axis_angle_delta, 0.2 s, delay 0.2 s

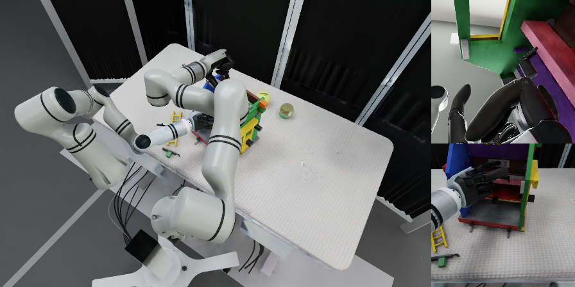R 453 21 305, 14 -36 -92, 94 35 0, 34, tips -17 95 113, -33 124 135, -29 87 77, -41 86 60, -60 81 54. L 406 -7 192, 27 -79 55, 96 17 -22, 96, tips 24 71 132, 41 154 140, 36 84 80, 48 85 63, 64 81 53. Camera -136 -338 976, 46 31 -83, 57 -82 0

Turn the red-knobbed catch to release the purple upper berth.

right position: 0.3 -0.7 -1.4; rotation: -0.42 -0.41 0.81 0.1; gripper: 3.4; thumb: 0.0 0.1 -0.1; middle: 0.0 0.0 0.0
left position: 0.0 0.0 0.0; rotation: -0.22 -0.96 0.15 0.1; gripper: 10.2; thumb: 0.0 0.0 0.0; index: 0.0 -0.1 0.0; little: 0.0 0.0 0.0
